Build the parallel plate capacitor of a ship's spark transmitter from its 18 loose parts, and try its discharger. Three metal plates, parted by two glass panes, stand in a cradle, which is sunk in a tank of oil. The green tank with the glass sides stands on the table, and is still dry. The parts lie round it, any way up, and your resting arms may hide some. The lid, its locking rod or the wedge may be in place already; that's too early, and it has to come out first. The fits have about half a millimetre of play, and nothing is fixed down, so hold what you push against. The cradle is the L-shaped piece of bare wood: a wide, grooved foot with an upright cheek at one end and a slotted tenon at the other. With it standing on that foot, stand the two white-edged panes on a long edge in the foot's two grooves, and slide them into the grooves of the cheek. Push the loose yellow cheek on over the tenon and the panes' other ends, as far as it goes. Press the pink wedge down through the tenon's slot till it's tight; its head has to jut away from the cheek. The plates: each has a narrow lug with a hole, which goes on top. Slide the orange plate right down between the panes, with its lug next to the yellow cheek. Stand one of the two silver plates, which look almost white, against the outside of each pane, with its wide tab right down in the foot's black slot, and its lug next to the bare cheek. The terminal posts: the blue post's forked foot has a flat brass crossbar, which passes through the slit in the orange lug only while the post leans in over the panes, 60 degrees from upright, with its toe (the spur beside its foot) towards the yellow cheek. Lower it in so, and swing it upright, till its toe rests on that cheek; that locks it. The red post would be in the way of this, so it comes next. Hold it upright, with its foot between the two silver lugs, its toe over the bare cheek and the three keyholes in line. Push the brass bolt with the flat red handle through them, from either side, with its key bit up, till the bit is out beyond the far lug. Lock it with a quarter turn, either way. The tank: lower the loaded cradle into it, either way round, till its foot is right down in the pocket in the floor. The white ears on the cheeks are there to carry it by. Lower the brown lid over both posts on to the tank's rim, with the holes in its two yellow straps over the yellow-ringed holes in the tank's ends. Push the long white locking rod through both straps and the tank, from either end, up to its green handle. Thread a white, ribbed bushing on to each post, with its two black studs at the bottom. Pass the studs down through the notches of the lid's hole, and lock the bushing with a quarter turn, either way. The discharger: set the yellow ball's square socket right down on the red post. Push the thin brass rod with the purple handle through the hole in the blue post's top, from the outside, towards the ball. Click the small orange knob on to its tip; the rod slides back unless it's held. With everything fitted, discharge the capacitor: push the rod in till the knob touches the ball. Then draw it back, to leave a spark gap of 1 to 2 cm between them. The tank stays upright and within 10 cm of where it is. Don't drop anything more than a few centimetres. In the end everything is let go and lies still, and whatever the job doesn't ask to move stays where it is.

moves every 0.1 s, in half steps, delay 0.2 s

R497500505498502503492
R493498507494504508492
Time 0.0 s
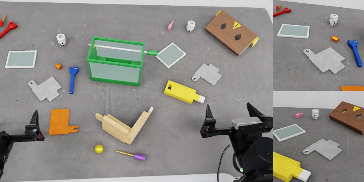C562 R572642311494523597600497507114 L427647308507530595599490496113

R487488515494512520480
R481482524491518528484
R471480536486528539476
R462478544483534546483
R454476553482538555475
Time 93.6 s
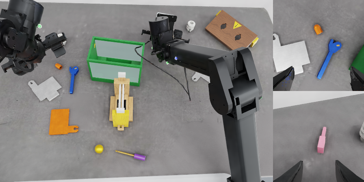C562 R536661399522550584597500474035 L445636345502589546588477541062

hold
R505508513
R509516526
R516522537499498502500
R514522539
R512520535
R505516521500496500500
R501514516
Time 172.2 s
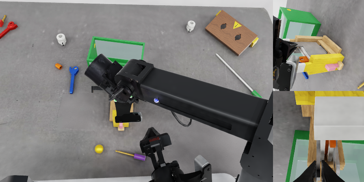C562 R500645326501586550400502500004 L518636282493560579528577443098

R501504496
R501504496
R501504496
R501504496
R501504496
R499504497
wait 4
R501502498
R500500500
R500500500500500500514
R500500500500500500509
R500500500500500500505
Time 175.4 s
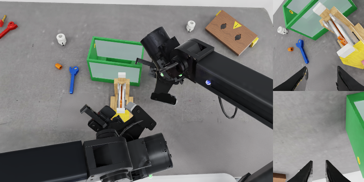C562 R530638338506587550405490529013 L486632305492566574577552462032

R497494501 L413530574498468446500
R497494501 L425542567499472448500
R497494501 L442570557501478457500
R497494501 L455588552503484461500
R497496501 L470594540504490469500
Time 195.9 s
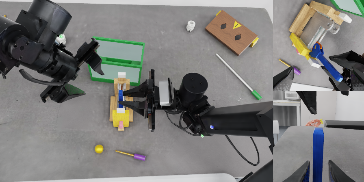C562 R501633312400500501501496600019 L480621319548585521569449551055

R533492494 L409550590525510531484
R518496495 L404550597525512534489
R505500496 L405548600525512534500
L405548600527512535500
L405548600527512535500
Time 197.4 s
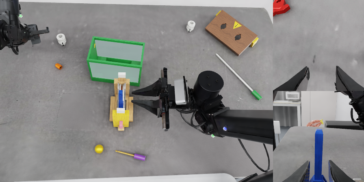C562 R508631312400500500500496600019 L412660387489575565599500517030

L450514563520508521500
L467508545514504515500
L486498527509502508500
L497496515505502503500
L500496507
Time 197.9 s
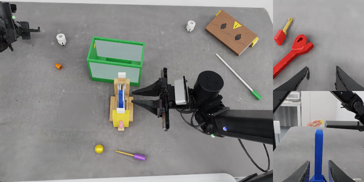C562 R508631312400500500500496600019 L400666399481565574598513513030

L501498506
L501500506
L501500506
L501500506
hold
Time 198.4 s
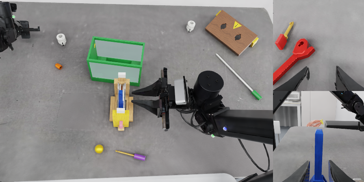C562 R508631312400500500500496600019 L400665399481564574598514513030

hold
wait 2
L493502503499502497500
L484504506501504496500
L460510509498508492493
L445516513498514489493
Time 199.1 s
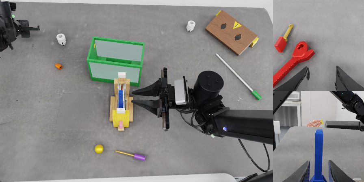C562 R508631312400500500500496600019 L399665401483563575598512513030

L437518515496516488500
L437520515496518488500
L459518511498516489500
L470520508497514491500
L477518513498514492500
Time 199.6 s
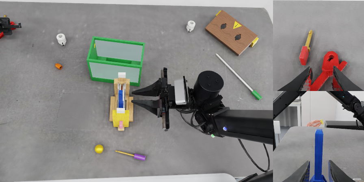C562 R508631312400500500500496600019 L383668405495564577600503504023

L480516511497512493500
L486520510496508495500
L494520513498506496500
L501520513498506496500
L504514505
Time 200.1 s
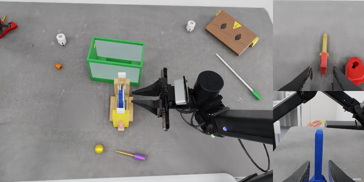C562 R508631312400500500500496600019 L377671409503564577600499497023

L502512504
L503512507
L504516508
L507516505
L507514505
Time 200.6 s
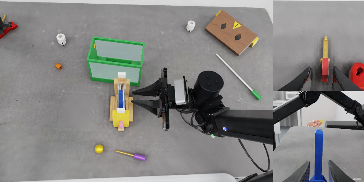C562 R508631312400500500500496600019 L377673411504564577600498496023

L505510506
L506508502498500499477
L508508498498500499477
L506508499497500501491
L504506498497500501494
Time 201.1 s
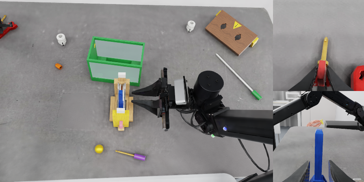C562 R508631312400500500500496600019 L377674412505564577600498496006

L505506496496500499494
L504506498498500499494
L504506498
L504506498
L502506497
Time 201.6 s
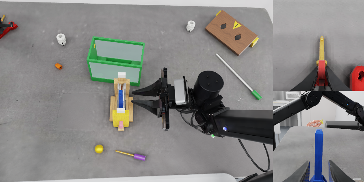C562 R508631312400500500500496600019 L377674412504564577600498496006

L502506497
L502506497
L502504497
L502504497
L501504498
L501504498
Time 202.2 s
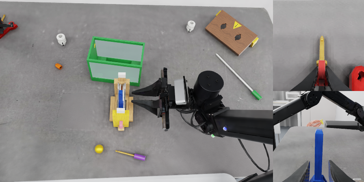C562 R508631312400500500500496600019 L377674412504564577600498496006

L501504498
L501504498
L501504498
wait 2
L501494498
L501486498
L505474493500498500495
L509464487500494500495
L519454472503488502495
L526446462505482503494
L539442447511474505494
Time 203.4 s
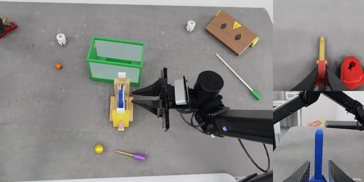C562 R508631312400500500500496600019 L381673406504569573600496499006

L547442431514466505494
L554442418514462505494
L556440415517460504494
L558444411517458504494
L556450408515456503494
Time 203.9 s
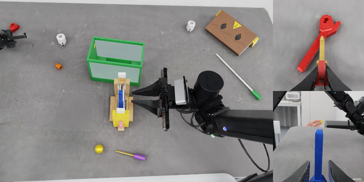C562 R508631312400500500500496600019 L396668384486570570598498522006

L558462404513454502494
L558470404513454502494
L559484400512454501494
L558494397512452501494
L556498398512454501494
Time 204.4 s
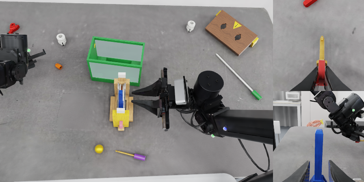C562 R508631312400500500500496600019 L414665358463569562586500551006

L555498399512454501494
L544498414513458502495
L538500424514462505495
L522506447514472505495
L514510466513480502495
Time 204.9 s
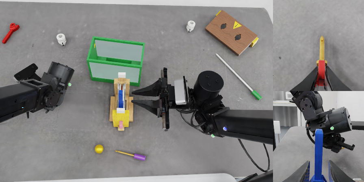C562 R508631312400500500500496600019 L428669334445568549568502573006

L504510491513486502495
L499512502512492501495
L496504509512496501495
L500502510508498498494
L504500508505498496494
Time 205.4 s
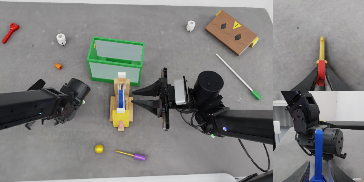C562 R508631312400500500500496600019 L430674329439564546561501579007

L505500506503500495494
L505500506503500492494
L505500506503500492494
L505500506503500492494
L505500506502500494494
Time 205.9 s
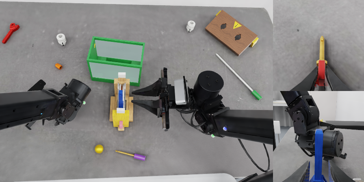C562 R508631312400500500500496600019 L429674329438563547561501579007

L505500503
L503500502
L503500502
hold
hold
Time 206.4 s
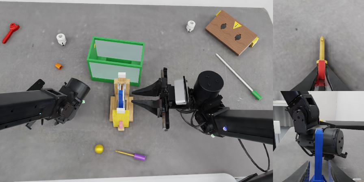C562 R508631312400500500500496600019 L430674329439564547561499580007

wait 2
L500500500500500500516
L500500500500500500516
L497496501501500503511
L490490500503498507500
L490490500503498507500
L492492502503498507500
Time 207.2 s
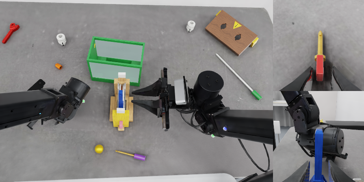C562 R508631312400500500500496600019 L431675329442567547561498579021

L498490499
L502486497
L512472493
L517460490502502501500
L509456497500508500510
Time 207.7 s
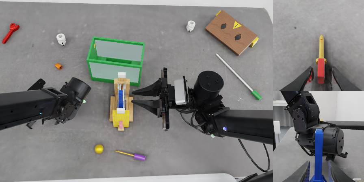C562 R508631312400500500500496600019 L431672329440565547561499579021

L502458504498512499510
L483474525497520498507
L472490541494528498500
L460500562495538497500
L456500574498546496500
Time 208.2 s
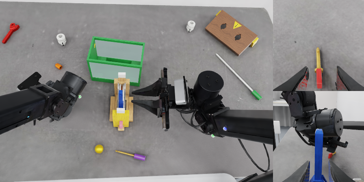C562 R508631312400500500500496600019 L429664332445565552569499573032

L448498590499554497500
L445494601501560498500
L439490611502568501500
L434488617502574501500
L429484621504576501500
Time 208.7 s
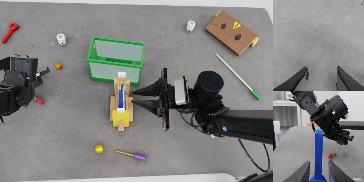C562 R508631312400500500500496600019 L413665350469569566590499543032

L430486617504578501500
L433490609504576501500
L437494600502572501500
L450496580501562498500
L464500560501554498500
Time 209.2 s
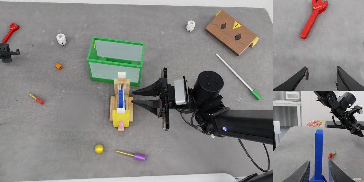C562 R508631312400500500500496600019 L391663377507568573600499492032

L482502536501538496500
L495502521501526496500
L507500512502516497500
L510498507502510497500
L509498504503506495500
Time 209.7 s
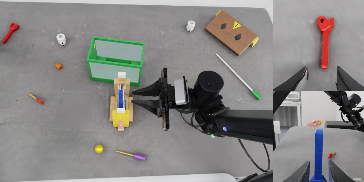C562 R508631312400500500500496600019 L383664385524569568595498468032

L508496506503506495500
L508496506505506496500
L508498506505506496500
L505498503
hold
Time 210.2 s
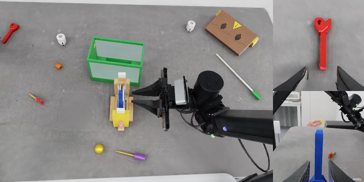C562 R508631312400500500500496600019 L384663386526568568594498466032

hold
hold
hold
L504512512
L507520525500498500500
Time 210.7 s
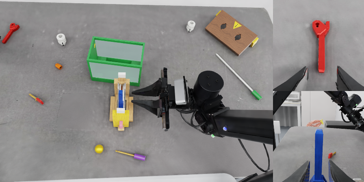C562 R508631312400500500500496600019 L384663386528567569594497465032

L512530535
L510528538
L508524534499496502500
L500514522499494502500
L499510519
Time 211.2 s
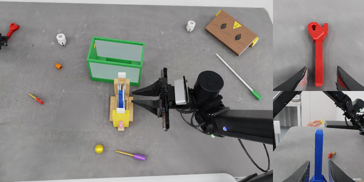C562 R508631312400500500500496600019 L387671393528567568593497465032

L499510519
L500512517
L501510516
L499506516
L500506514
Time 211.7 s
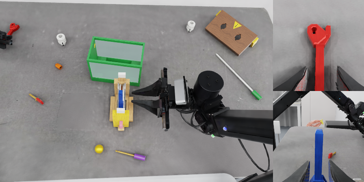C562 R508631312400500500500496600019 L388674396528568568594497465032

L500508514
L499508512
L499502509501496503468
L498502503499496502468
L499502502499498502483
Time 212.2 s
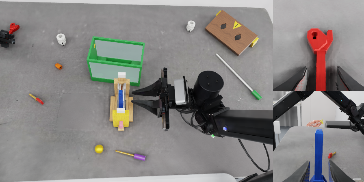C562 R508631312400500500500496600019 L388675398527567569594497466017

L497502501499498502491
L497502501497498501491
L497502501498498499491
hold
hold
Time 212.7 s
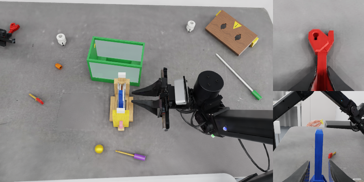C562 R508631312400500500500496600019 L388675399527567569594497466010

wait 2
R502484501
R501470503
R495442504
R493424503497502498500
R477420506495508494508
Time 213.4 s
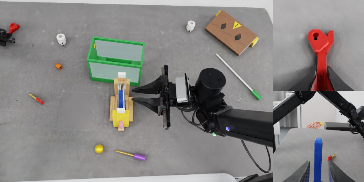C562 R508625312400500500500495600019 L388675399527567569594497466010

R458430505491512492508
R427464511489522485506
R405490518486530481500
R387516524487538477500
R377526527486542474500
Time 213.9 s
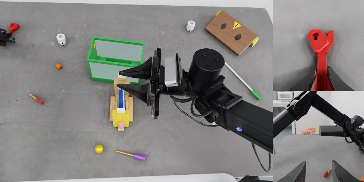C562 R494609313401507511510499599028 L388675399527567569594497466010

R373528527486542474500
R375526526488542475500
R379528524488542475500
R384532520488540475500
R407554516490534479500
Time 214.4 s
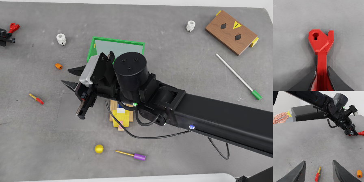C562 R461613316412529537540502592028 L388675399527567569594497466010

R429576512492528483500
R458606512495518489500
R476618510498512496500
R486626510500506500500
R492626509
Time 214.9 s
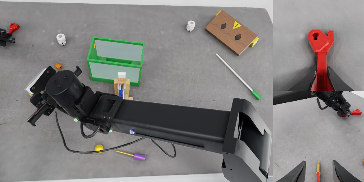C562 R444633317425543550555500584028 L388675399527567569594497466010

R495610507502502504500
R495596507503502507500
R494562505503502507500
R495542504
R495516504
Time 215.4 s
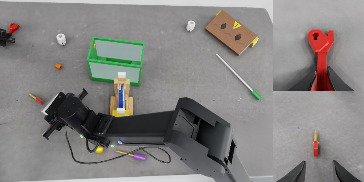C562 R444660317426544551556499583028 L388675399527567569594497466010

R498506503
hold
R499504502
R499504502
R499504502
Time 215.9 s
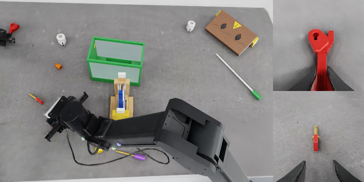C562 R444662317425542551556499583028 L388675399527567569594497466010

hold
hold
hold
hold
hold
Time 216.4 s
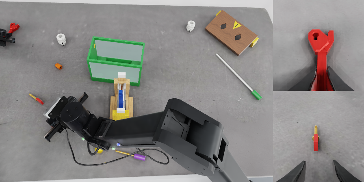C562 R444662317425542552557500582028 L388675399527567569594497466010

R488506507
R477512513
R468520519500498500500
R468524519
R471522517
R480516508
R484512506
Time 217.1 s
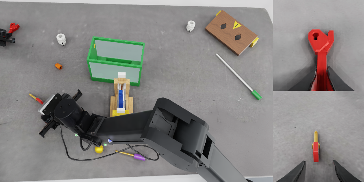C562 R437666322425541552557500582028 L388675399527567569594497466010

R485512507
R485512507499496497500
R488512507
R489510505
R489510505
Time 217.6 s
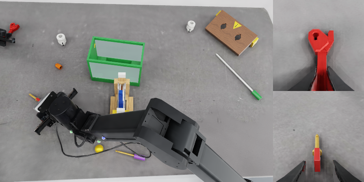C562 R433668324424541551556501583028 L388675399527567569594497466010

R489510505
R492510504
R497508501501498496472
R498506499499498497472
R499504497499498497486
